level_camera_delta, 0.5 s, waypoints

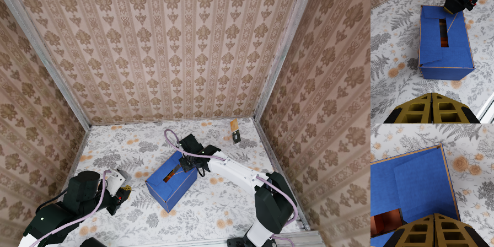R -3 738 428, -29 85 43, 83 0 56, 0. L -220 635 253, 49 66 57, 76 0 -65, 0. Camera 896, -1 74 67, 100 1 0

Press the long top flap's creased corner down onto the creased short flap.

R501505497498499499501 L500500500500500500500
